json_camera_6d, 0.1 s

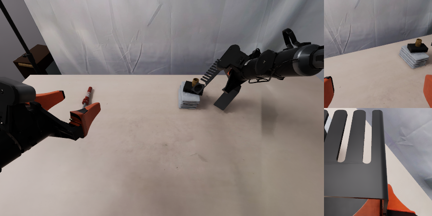R 256 -127 607, -3 -11 99, 62 -78 -7, 2. L -193 -13 365, 39 -48 78, 92 28 -29, 99. Camera 493, 0 -71 -71
{"right": {"position": [0.256, -0.127, 0.607], "rotation": [-0.784, -0.614, -0.096, 0.620, -0.782, -0.066], "gripper": 0.002}, "left": {"position": [-0.193, -0.013, 0.365], "rotation": [0.077, -0.829, -0.554, 0.916, 0.278, -0.289], "gripper": 0.099}}

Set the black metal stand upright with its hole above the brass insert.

{"right": {"position": [0.278, -0.134, 0.618], "rotation": [-0.453, -0.880, -0.143, 0.891, -0.447, -0.072], "gripper": 0.000}, "left": {"position": [-0.193, -0.012, 0.365], "rotation": [0.075, -0.830, -0.553, 0.916, 0.277, -0.290], "gripper": 0.099}}
